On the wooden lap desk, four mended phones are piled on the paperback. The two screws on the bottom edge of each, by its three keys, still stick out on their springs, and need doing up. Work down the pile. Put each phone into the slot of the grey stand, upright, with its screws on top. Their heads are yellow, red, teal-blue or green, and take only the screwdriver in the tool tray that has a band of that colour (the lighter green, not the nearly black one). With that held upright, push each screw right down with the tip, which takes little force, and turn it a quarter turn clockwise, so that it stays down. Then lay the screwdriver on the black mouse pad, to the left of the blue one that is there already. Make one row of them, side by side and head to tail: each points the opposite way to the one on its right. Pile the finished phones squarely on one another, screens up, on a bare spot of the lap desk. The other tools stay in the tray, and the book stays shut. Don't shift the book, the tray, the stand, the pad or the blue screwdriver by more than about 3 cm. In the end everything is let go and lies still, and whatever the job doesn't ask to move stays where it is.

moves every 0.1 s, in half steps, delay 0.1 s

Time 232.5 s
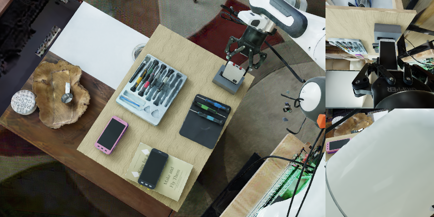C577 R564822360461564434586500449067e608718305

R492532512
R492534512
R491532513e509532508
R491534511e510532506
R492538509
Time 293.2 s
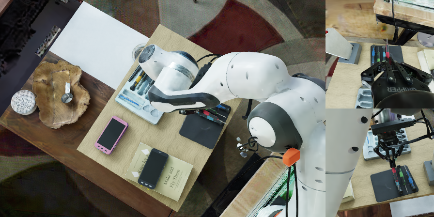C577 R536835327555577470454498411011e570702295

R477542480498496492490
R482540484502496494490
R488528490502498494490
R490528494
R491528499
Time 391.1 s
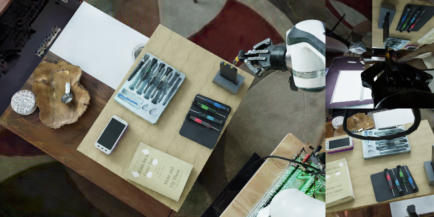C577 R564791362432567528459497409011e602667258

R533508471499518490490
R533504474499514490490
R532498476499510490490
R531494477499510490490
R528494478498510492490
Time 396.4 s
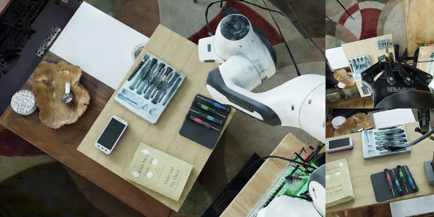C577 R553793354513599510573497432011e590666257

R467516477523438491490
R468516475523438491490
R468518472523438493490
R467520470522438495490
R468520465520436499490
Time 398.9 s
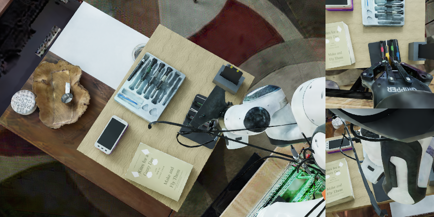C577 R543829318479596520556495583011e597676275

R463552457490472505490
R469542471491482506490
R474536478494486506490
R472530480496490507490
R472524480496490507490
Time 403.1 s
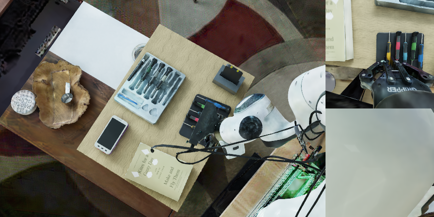C577 R541852309475596511544501590020e608697294

R505492510
R505492510
R506492506
R505492503
R504492500
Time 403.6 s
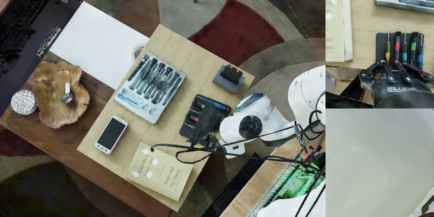C577 R541852310475596512544500590020e608697294

R503480499
R500468496
R500440504501502503500
R499416513501506506500
R498400551507516514500
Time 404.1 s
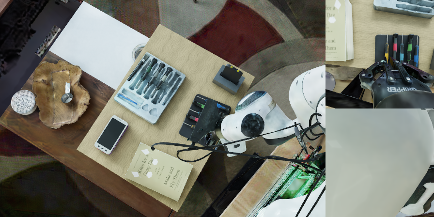C577 R541847312473596512544501590020e608693291

R498392584515524521500
R502408594515528524500
R506430591514528523500
R503450588511528524500
R494468565507522519500
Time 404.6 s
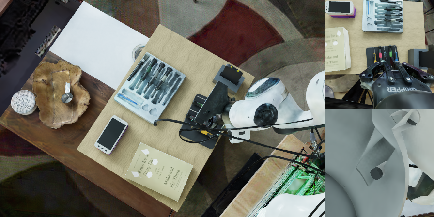C577 R541830327466591525556498583020e614686283

R488474571508522517500
R486476581510526518500
R486474596513530518500
R488482578509526515500
R493482581509528513500
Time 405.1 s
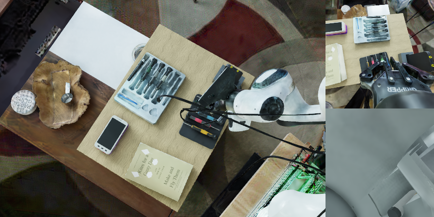C577 R541824339463586535567499574020e621687281

R496482588507532512500
R500476597508536510500
R503474604505542508500
R506474606501546506500
R506478591501540503500e472496511
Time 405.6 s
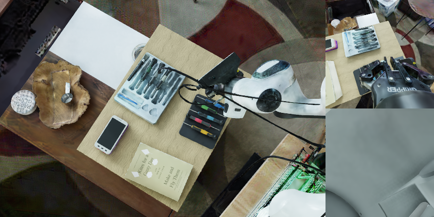C577 R542820354467583545580499560020e623689282

R509482589494544498500e446484510
R518482590490548494500
R527480588483550489500
R531478582481548485500
R538482567476546485500
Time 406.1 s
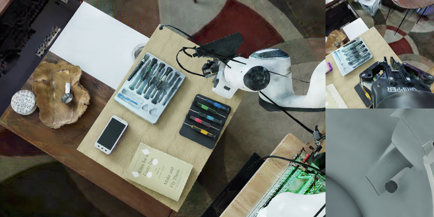C577 R544816370480586546594504535020e615687284

R542490553471544486500
R545500538464540489500
R541504529459538490500
R536510518456534495500
R530514512452532500500
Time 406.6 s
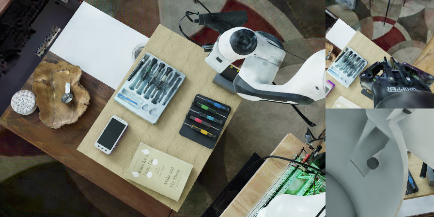C577 R551811380499594534600499506020e610685284

R529520507449530505500
R527522503447530509500
R524522499445528512500
R521522497444528517500
R517522492443526518500
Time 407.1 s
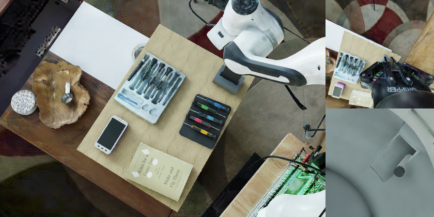C577 R558810382504600508599497484020e612691288

R515520488444526521500e519580552
R512520484443524523500e514584552
R512520481442522524500
R512520477442520527500
R512522477444520528500
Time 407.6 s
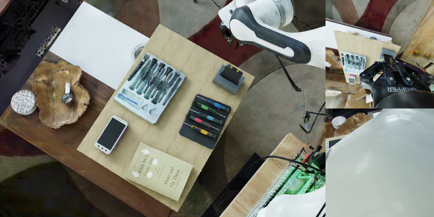C577 R563811381495598479594498466020e615701295

R513524475445520531500
R513522473443520533500
R512522470444518535500
R511522469447516535500
R505518477459512531500
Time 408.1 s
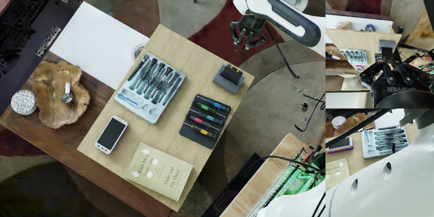C577 R568813376478586453588497452020e617714301

R501518479466508528500
R500514478471506527500
R500510478472504525500
R501508479476504523500
R500510481480502520500
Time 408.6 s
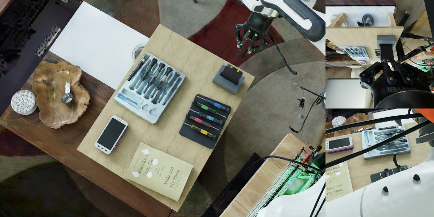C577 R569816374466574443584497446020e618725304

R499512480483502520500
R500514478483500520500
R499510480486500517500
R499506483488498516500
R500502486490498515500
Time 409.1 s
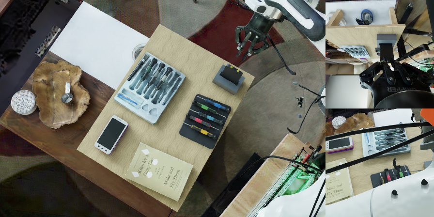C577 R569818372461570440583497444020e618729305

R500498486491496513500
R500498486491496513500
R501498484491496513500
R500500488492498512500
R502504494495498508500
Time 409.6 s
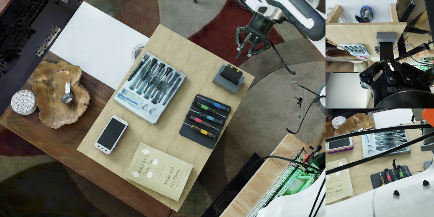C577 R569818371459567438583499445020e618731305

R500502496
hold
hold
R500496500
hold
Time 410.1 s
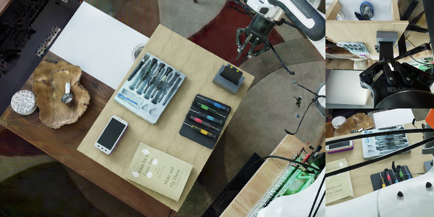C577 R569819371457564436584501445020e618733305

hold
hold
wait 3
R502500497501500498540
R500502496501500498540
R500504493501500498540
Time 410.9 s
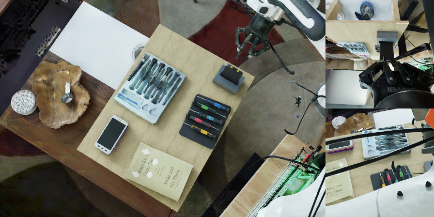C577 R569819371458564436584501445028e617733306

R498506492501500498540
R498508489501500498540
R498508489501502498536
R496510491501502498527
R495510492502502497517
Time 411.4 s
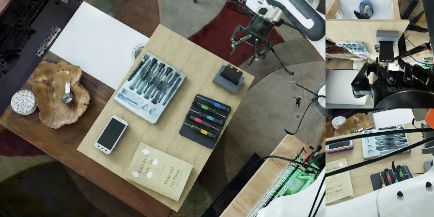C577 R569819369458563435584500446076e618733305

R492516490504502498507
R489522488
R486534481
R486542477504504498500
R487544475503504495500
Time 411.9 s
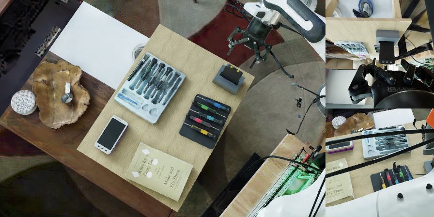C577 R567822367458563435584501446088e619733305

R489540476503504495500
R492528483503504495500
R491522487505504496500
R492518490505504496500
R492518490506502494500
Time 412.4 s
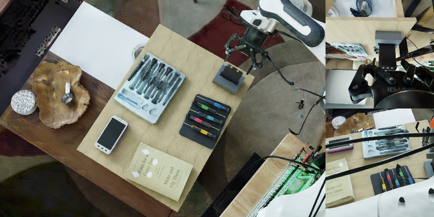C577 R565827364457563435584501446088e621733304

R493520488504502493500
R494516491504502493500
R494516491504502493500
R495516492506502494500
R496514495506504494500
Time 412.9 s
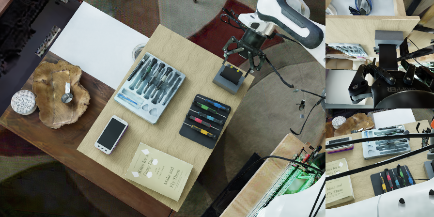C577 R564829362457562435584501446088e621733304

R499512497506504494500
R501508498506502494500
R500506500504502493500
R500506500504502493500
R499506502504502493500
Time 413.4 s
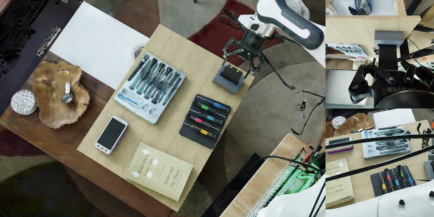C577 R564830361457563435584501445088e622732304

R500506500505502496500
R501504498
hold
hold
hold
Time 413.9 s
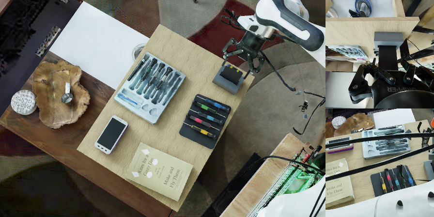C577 R564831361458565437583500445088e623730303

R496498502
R496500502
R498500503
hold
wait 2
R499502502500500500460
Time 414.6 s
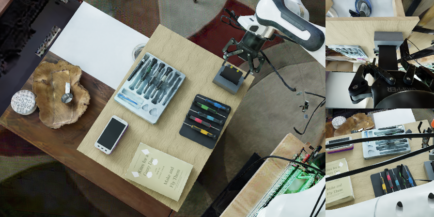C577 R564830361458565437583500445088e623730303

R499502502500500500460
R499502502500500500460
R499502502499500502460
R499502502499500502460
R499502502499500502460
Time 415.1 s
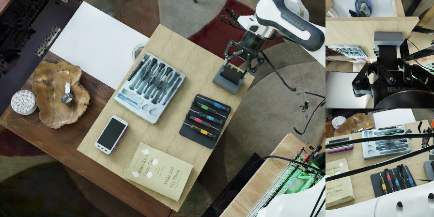C577 R564830361458565437583500445067e623730303

R499502502499500502460
hold
hold
hold
hold
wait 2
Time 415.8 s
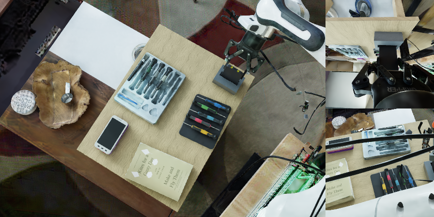C577 R564830361458565437583500444067e623730303

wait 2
R498488499
R501474498
R502450497
R502428497
R485412483507500493490
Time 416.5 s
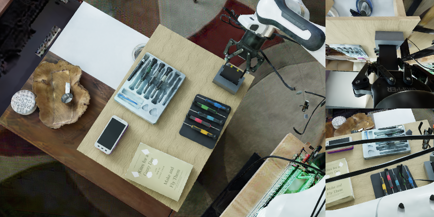C577 R563829362457565437583501444067e623730303

R462404471513500487490
R439420454522498481490
R426446441527498477490
R427470425527498472490
R460486429521498475490
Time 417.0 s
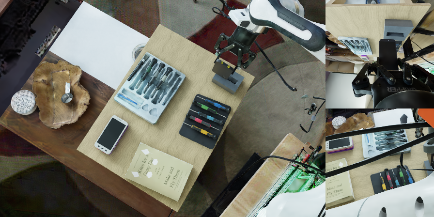C577 R551818361459572444583504444067e624719300

R467496429522498474490e479390455
R469502433523500475490e471392456
R458504433529500473490
R473500442523500475490
R468502442524500473490
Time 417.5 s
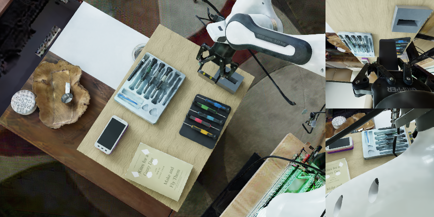C577 R538818353466582454584504445067e620706296

R466504442527500472490
R455508440531500470490
R471506448523500475490
R470506447526502474490
R469508452529502473490
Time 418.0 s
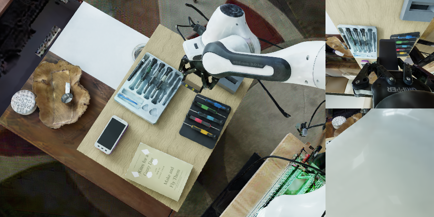C577 R524819345476591466585503447067e611697294

R465512451533504471490
R481510459525502476490
R478510460528502475490
R476510463531504474490
R467514460533504474490
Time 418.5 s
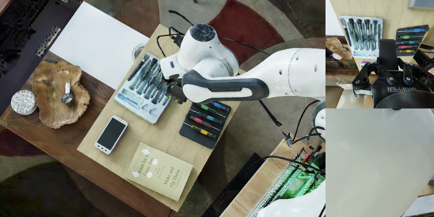C577 R512822338485597479585502448067e599692292

R479508465528504478490
R474506467530504479490
R473504471532504480490
R466506468536504478490
R478502474528504482490
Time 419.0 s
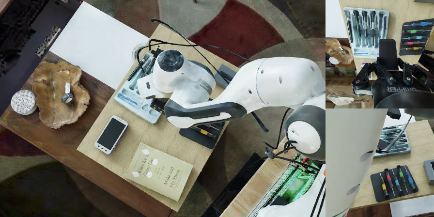C577 R500826330496600494586500448067e584689289

R471500474530504483490
R464498482532504483490
R455502481535504482490
R466498486529504485490
R465500485527504484490e427494458
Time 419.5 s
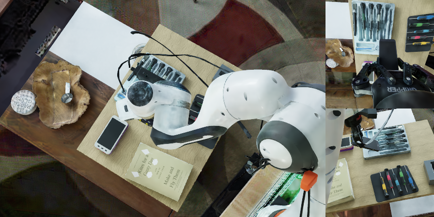C577 R488829323505599509586500449067e569689285

R463502488529506481490
R455506485533506478490
R464504489527506484490
R456508486527504484490
R456512491528504482490
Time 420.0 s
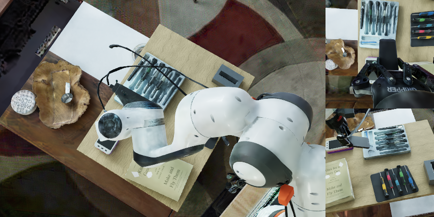C577 R476831316514596524586500450067e555692279

R447516490531504482490
R458512495526506486490
R452514490526506486490
R448514493529504485490
R440516490532504483490
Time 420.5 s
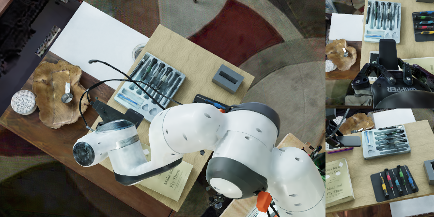C577 R465835309523590537586499450067e542699274

R454510494527504487490
R454512494526504488490
R458510502524504489490
R462508507524504489490
R472504511520504491490
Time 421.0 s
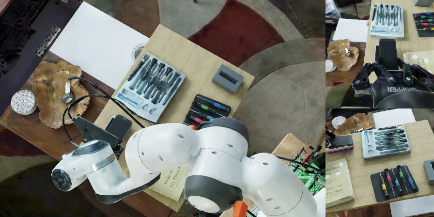C577 R455839304529582548587498450067e530710268

R478508512518504495490
R486508515515506495490
R493502519512506496490
R499500521511504498490
R503500521510504499490
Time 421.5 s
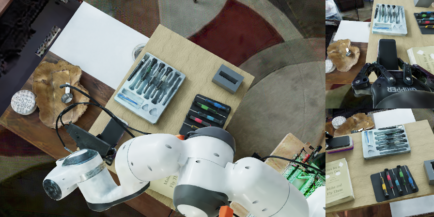C577 R450844302532579553586498450067e524718265

R506496520508504498490
R507496519508504498490
R508500517508502498490
R509504515508502498490
R509506515506502499490
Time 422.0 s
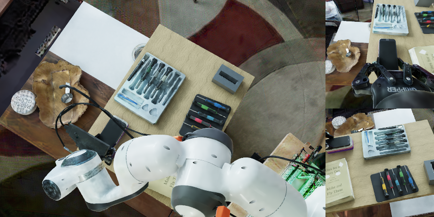C577 R450845303533578554586499449067e523720264

R507504514506502499490
R509500515
R509500515
R509500515
R509500515
R509500513
R508500510
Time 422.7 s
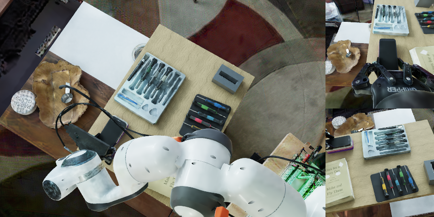C577 R450846304533577555586499449067e523721264

R507500504
R506500502
R504500500
R504500500
R504500500
R504500500
R504500498
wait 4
R502500497500500500521
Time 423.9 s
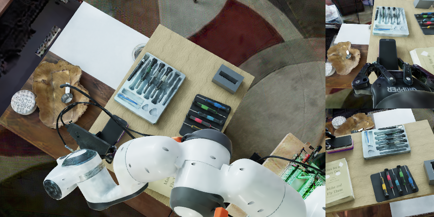C577 R451846305533576556586500449067e523721264

R502500497500500500521
R502500497500500500521
R498498499499500502513
R492490502
R492488502
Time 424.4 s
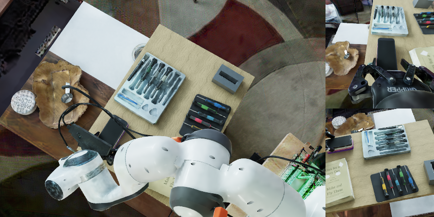C577 R452847304534576555586499448088e523722264

R492488502
R492488502
R493492500
R496496500
hold
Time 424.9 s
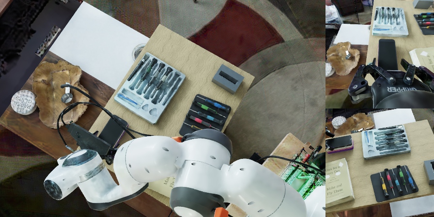C577 R451846305534576556586500448088e523721264

R499504497
R499486494
R497466493
R495438490
R499412487
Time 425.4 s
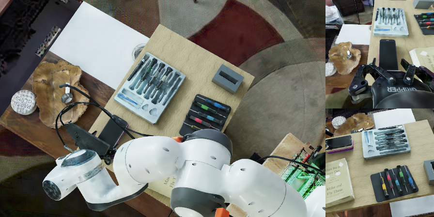C577 R449844305532576556586501449088e523719263

R505382482
R510362478497502493500
R513358475495502492500
R516364475495502492500
R520394480495500492500
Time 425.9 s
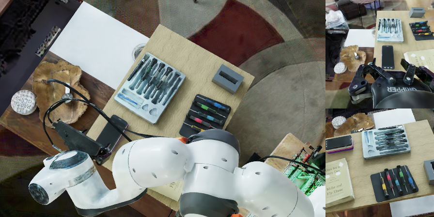C577 R445822302531576557586504449088e527708261

R522420483495500492500
R526456488495500492500
R527482491495502492500
R526498493494502491500
R523502493494502491500
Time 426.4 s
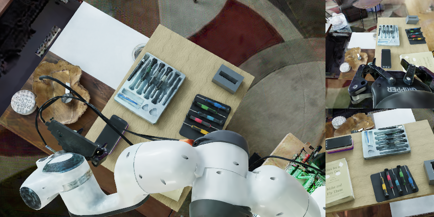C577 R445809300531576558586504449088e530701259

R520502494494502494500
R518500495494502494500
R515498495496502495500
R509496496
R504496498
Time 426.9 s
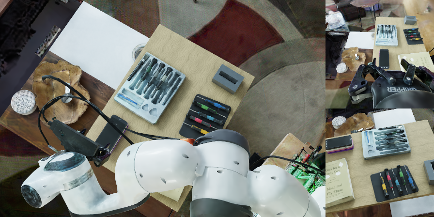C577 R447810300533576556586501448088e530700259

hold
hold
hold
hold
hold
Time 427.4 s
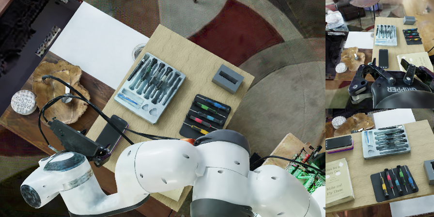C577 R448809300534576555586500448088e531700259

hold
hold
hold
hold
hold
